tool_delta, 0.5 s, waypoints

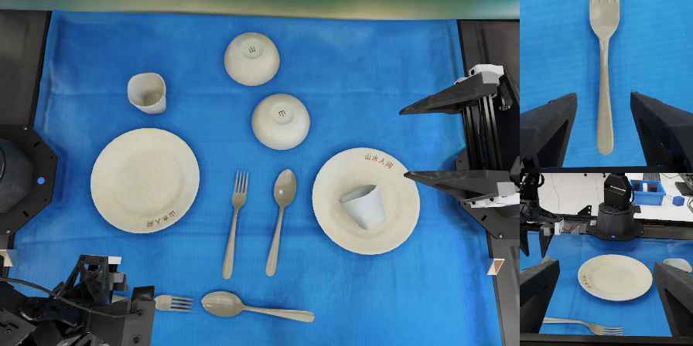R 182 366 125, -100 0 -2, -2 -4 100, 67. L -209 602 -71, 18 98 -2, -7 -1 -100, 37. Camera 678, 2 97 24, 100 -2 0

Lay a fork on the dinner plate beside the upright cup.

R500500500500500500500 L492502557500500500501
